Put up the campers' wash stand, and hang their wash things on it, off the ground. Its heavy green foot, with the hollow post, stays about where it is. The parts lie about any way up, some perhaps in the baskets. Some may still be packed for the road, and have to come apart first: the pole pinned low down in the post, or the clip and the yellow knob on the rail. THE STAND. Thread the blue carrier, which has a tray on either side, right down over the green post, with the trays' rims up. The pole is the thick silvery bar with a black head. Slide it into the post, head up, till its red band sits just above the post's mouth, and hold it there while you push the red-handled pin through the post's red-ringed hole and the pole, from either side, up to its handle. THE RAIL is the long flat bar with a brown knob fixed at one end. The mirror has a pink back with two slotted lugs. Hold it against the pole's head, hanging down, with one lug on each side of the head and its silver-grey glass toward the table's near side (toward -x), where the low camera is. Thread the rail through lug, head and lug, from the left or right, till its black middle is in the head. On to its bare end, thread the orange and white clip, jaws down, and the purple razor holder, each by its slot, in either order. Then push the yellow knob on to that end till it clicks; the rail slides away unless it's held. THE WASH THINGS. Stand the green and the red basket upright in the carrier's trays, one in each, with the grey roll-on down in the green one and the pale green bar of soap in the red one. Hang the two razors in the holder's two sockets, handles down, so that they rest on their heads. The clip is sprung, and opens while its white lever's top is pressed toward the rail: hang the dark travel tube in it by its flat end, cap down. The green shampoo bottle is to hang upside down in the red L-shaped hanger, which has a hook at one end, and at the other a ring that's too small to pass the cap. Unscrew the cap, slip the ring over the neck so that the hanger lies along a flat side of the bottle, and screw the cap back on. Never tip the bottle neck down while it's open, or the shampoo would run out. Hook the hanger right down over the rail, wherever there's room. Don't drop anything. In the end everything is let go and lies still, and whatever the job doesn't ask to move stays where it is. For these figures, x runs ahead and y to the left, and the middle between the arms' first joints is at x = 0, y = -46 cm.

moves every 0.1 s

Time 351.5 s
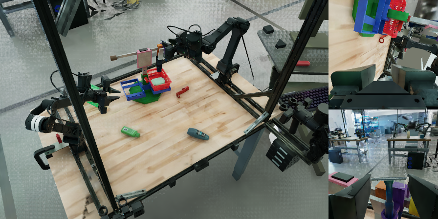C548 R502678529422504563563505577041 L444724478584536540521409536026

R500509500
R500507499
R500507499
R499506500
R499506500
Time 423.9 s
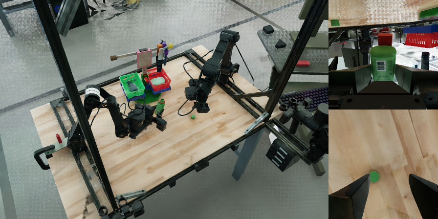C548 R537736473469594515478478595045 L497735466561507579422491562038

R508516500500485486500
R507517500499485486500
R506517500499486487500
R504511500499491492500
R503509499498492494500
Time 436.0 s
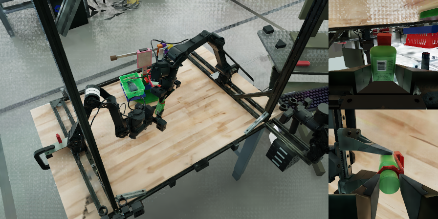C548 R499726468475595480555531577022 L497735466561507579422491562038

R500500500496513497490
R499500501506481505490
R499500501511465509490
R501501500511465508490
R500500500507480505490
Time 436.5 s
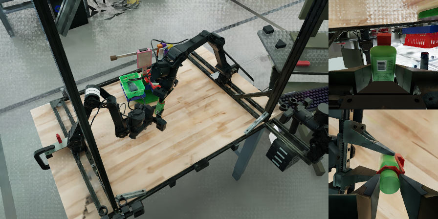C548 R499726468474594480540529587021 L497735466561507579421491561038

R500500500502493501490
hold
hold
hold
L500503499
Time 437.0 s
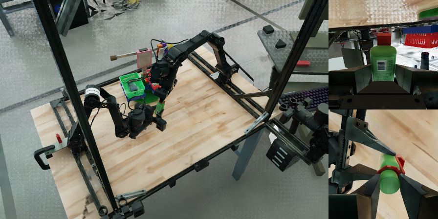C548 R499726468475595480533528590021 L497735466561507579422491561038

L499504499
L498506498
L498506498
L498507499
L498507499
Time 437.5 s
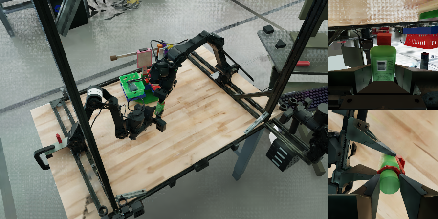C548 R499726468475595480533528590021 L497735465561506579422492562038

L497507499
L498506499
L498505499
L498505499
L499505499
L498505500
L498505500
L499505499
L499505500
L499504500
L498505500
L498505499
L498504499
L498505499
L499502500
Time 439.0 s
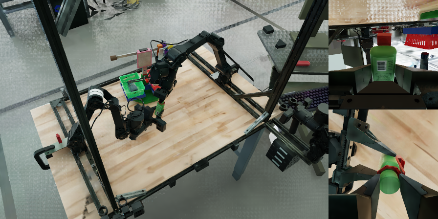C548 R498726468475594479533529590021 L497735465561505579421493561038

L500501501
L500499501
L500499501
L500499501
L500499501
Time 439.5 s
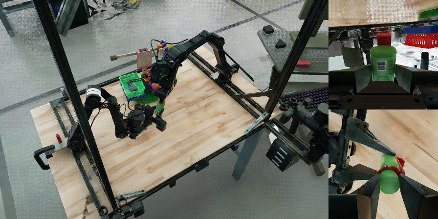C548 R499726468475595480533528590021 L497735466561506579422492561038

R500501500495518496490
R500501500489536492490
R500501500486546489490
R500501500486545489490
R500501500486545489490
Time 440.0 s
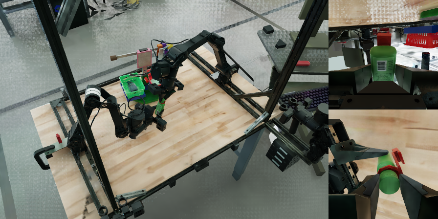C548 R500725467475595479582532548022 L497735465562507578422492562038

R500501500486546489490
R499501500491528494490
R499501500497509498490
R500502501
hold
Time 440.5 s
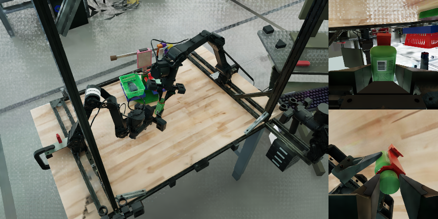C548 R499725467475594479595529515021 L497735466561507579421491561038

hold
hold
L500500499500500500519
R499501499 L500500499500500500519
L493500491500500500517
L487498482
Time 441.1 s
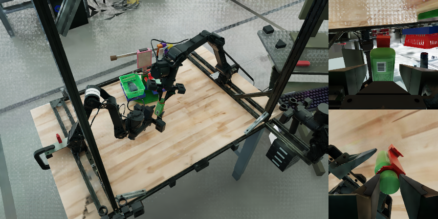C548 R499725466474594479595529515021 L495735463561508579422490561055

L484498477
L484497478
R502491502500498506490 L482488481498501496500
R503482504500497512490 L481479484496502493500
R503478504500496517490 L481474487494503490505
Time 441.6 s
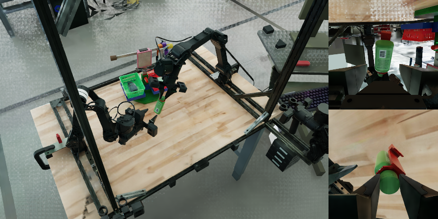C548 R500722467468592478592536517021 L487731454563506578422495563055

R503478504500495519490 L481474488494503488505
R504478503499496520490 L482474491494504487505
R504480503499496520490 L484473494495504488500
R503481503499497520490 L485473497495504488500
R503480503500498520490 L486473498495504487500
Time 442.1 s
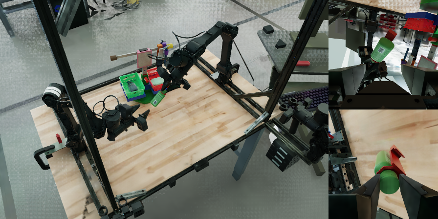C548 R501711469438574473571567523021 L477716450568500573428518567062

R504481503500499520490 L487473500495505487500
R504481503499499520490 L488473502496505487500
R502481503499500520490 L489474505496505488506
R502482503499501520490 L489473507496505487506
R502481503498502520490 L491473508496506487500
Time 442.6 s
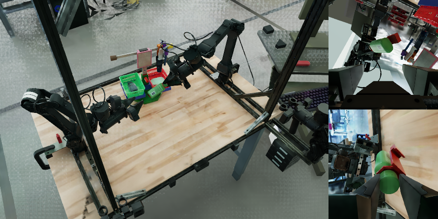C548 R501701470417547472543588522021 L472703452573490568440538570067

R502481503498503520490 L491474508497506488500
R501480503497504520490 L492475510497506488500
R499480504497505519490 L492474511498506488500
R497481503496506518490 L494473513498507487500
R496481503496507518490 L495474513498507488500
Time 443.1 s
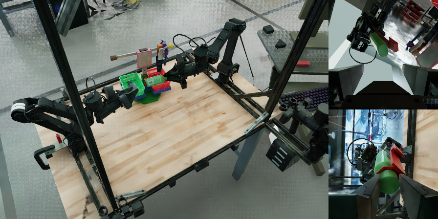C548 R500690471404515477512598514021 L468692458577478560457552574067

R494482502495508518490 L497475514499508489500
R493482501494509517490 L498475515499508489500
R491482501493510516490 L501475516500508489500
R489483501492510515490 L503475516500509489500
R492488500494507510490 L504482511500507492500
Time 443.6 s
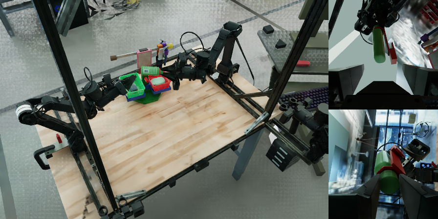C548 R495681471401486493485599504021 L468680466579465550478560577067

R496494500496504505490 L503490505500503496500
R498497500498502503490 L503494502500501498500
R497498500498502502490 L502494502501501498500
R497497501498502502490 L502494502501502498500
R498496500498502502490 L502494502500502498500
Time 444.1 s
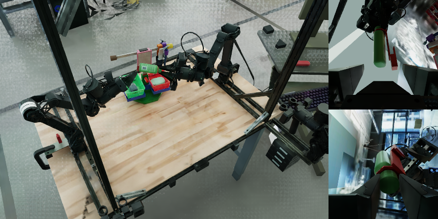C548 R493680471402481498481598500021 L470678468579463548482561577067

L501496502
L500497500
L500498500
L500497500
L500498500
L500498500
hold
L499498500
L499497500
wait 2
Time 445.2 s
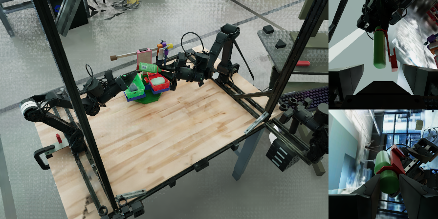C548 R493679471402480499480598500021 L470678468580463548483562577067

hold
L505495504499500499500
L510492508497500500500
L512491508
L511493507498501500500
L509494505498501500500
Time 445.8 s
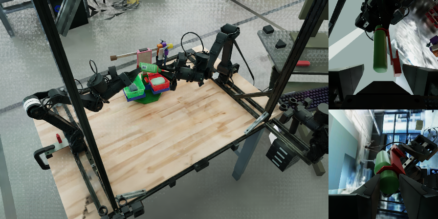C548 R493679471402480499480598500021 L474674471580464548483564575067

L507495505
L504497504
L503497503
L504498502
L504498502
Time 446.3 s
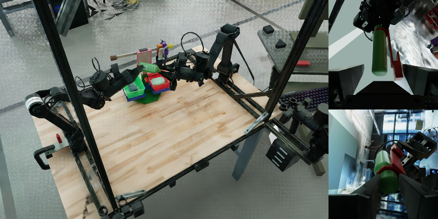C548 R493679471402480499480598500021 L477673473580465549483565574067

L504498502
L504497502
L503498502
L502499501500500500460
L500499501500500500460
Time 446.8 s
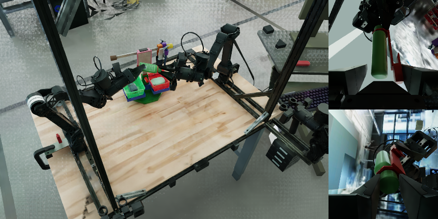C548 R493679471402480499480598500021 L478673473580465549483565574056

L500499500500500499460
L500499500500500499461
L500499500500500500461
L500499499500500500461
hold
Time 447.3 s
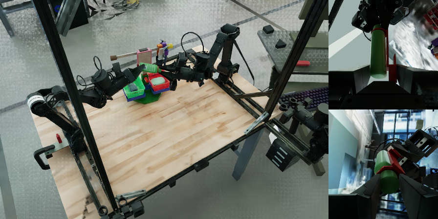C548 R493679471402480498480598500021 L478673474580465549483565574040

hold
hold
hold
R499500501500500501515
R500500500500500501515
R500501500500500500513
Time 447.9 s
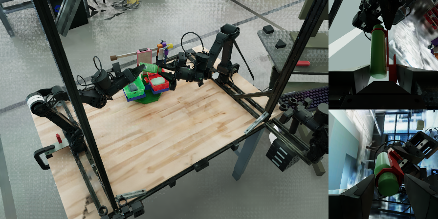C548 R492679471402479499479598500034 L478673474580465549483565574040

hold
hold
hold
hold
R509502500
R516504500
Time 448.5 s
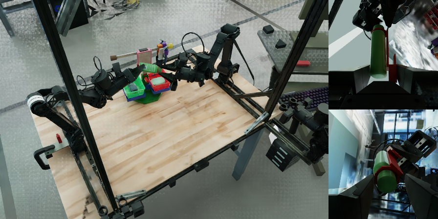C548 R495680471402479498479598500035 L478673474580465549483565574039

R517504500
R509502501
R508502500
R508502500
R508502500
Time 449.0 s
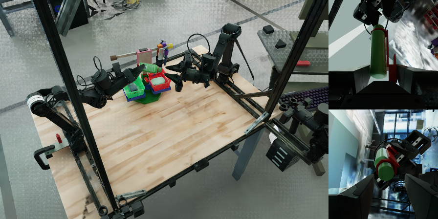C548 R500681471402479498479598500035 L478673474580465549483565574039

R506501501
R506501500
R506501500
R505501501
R505501500
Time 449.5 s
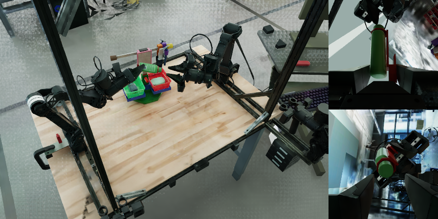C548 R503682471402479498479598500035 L478673474580465549483565574039

R504501500
hold
hold
hold
hold
R500499501 L499500502501498505490
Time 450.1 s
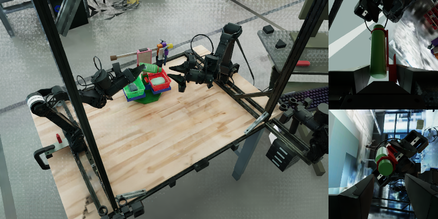C548 R504682471402479498479598500035 L478673474580466549482565574039

R500499502500500499500 L499500502503496511490
R502500503 L497500504504495516490
R503500504500499498500 L496500505504494518490
R503499505499499497500 L496500507504495518490
R503500506499499497500 L495501507504496518490
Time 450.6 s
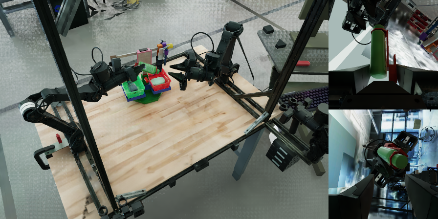C548 R505681473402482497482598500035 L477673476583486554460552575039

R503499507499499497500 L494501508504496519490
R504498507499498497500 L493501508504497520490
R504498508499498496500 L493501509503498520490
R504498508499498496500 L492500510503499519490
R503498510499499495500 L492501511502500519490
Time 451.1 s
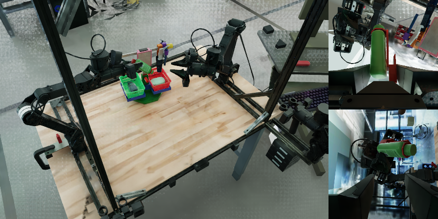C548 R507680477401488495488599498035 L473674480581511557443531576039

R503498511499499495500 L491502512502500520490
R502497512498499494500 L490502513502501520490
R502495512497498494500 L489502514501502520490
R502495513497498493500 L488501514500504519490
R501495514497499492500 L488502515499504519490
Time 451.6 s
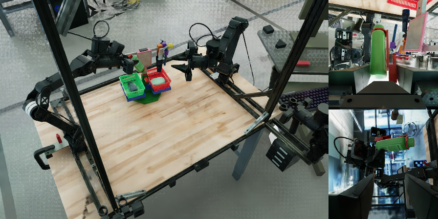C548 R508678483400498494498600494035 L468675486576534555439511578039

R501494515497500491500 L488502516499506519490
R501494517497500490500 L487502517498507519490
R501492518496500490500 L486502519497508518490
R501493518495501489500 L486502519497508517490
R500495511497501493500 L491501512498505510490
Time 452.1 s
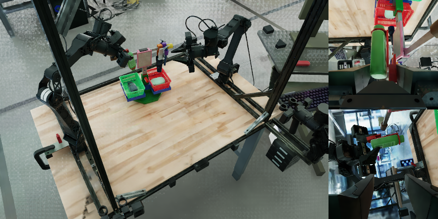C548 R508675492401516494517598488035 L461676496567561543449496586039

R500496510497501494500 L492501510498505507490
R501497509497501493500 L493502511497506507490
R501496510497502493500 L491501511497506508490
R501497508497501495500 L493501509498505507490
R500498505499501497500 L496500505499503503490
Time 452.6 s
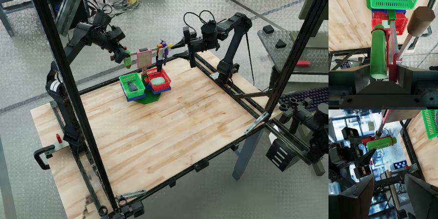C548 R509674496403526496526595483035 L457677500563570535457494590039

R500499505499501497500 L497500505499502502490
R501498504498501497500 L496500505499502502490
R501498504498501497500 L497500505499502502490
R501498503499501497500 L497501505499502502490
R500499503499500497500 L497500504498502502490
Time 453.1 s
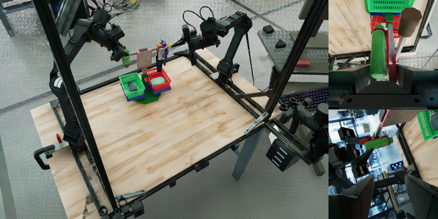C548 R509673498405530497530594481035 L456677502562572532459495591039

R500499504498501497500 L497500504498502502490
R500499503 L498500503499502502490
L499500502
hold
hold
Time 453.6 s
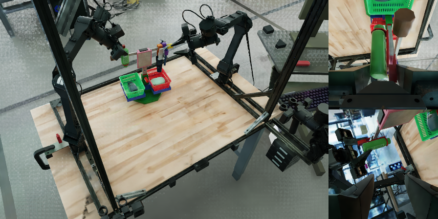C548 R509672499405533497532592479035 L455677504561574529462495592039

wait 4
L499502502
L498503505
L497504507
L496504508
L497503508
L497503506
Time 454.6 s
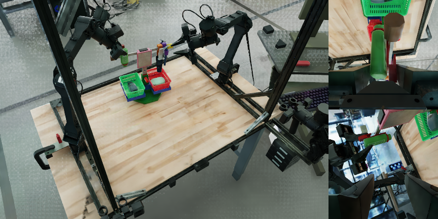C548 R509672499405532497532592479035 L453679507561574528462496592039

L498502503
hold
L500503501
L500507501
L500510501
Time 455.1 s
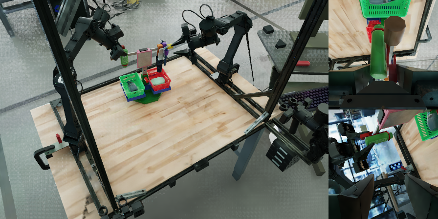C548 R509672499405532497532592479035 L453681508561574528462496592039

L500510500
L499506500
L499504500
L500505499
L500505499
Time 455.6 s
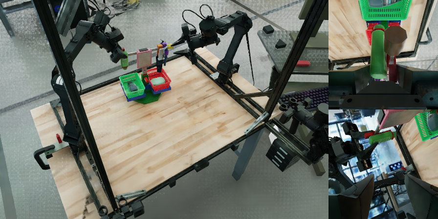C548 R509672499405532497532592479035 L453684508561574528462496592039

L500504500
L500504500
L499505499
L500505499
L500503499
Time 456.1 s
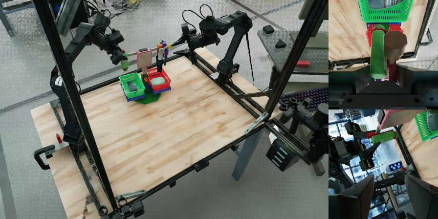C548 R509672499405532497532592479035 L453686507561574528462496592039

hold
hold
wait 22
L501500500501500500519
L501500500501500500519
L500501500500500500517
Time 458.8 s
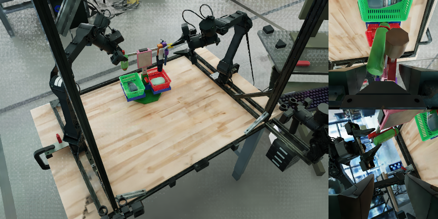C548 R509672499405533497532592479035 L453686507561574529462494592055

hold
hold
hold
hold
L492491496
L485481492
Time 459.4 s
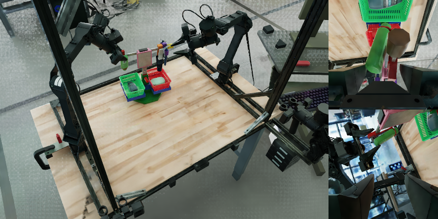C548 R509672499405533497532592479035 L451684507561574529462495592057

L476475486502500496500
L471473481504500492500
L471481480506500489500
L477490482506501490500
L482495485505501492500
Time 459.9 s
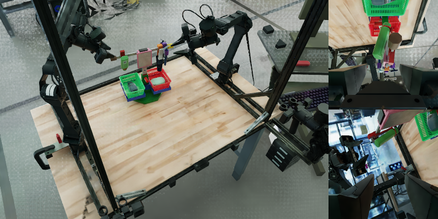C548 R509672499405533497532592479035 L438675498571562534461494592057

L486496487504500493500
L492498493503500496500
L494500495502500497500
L493501494502500497500
L492500494503500497500
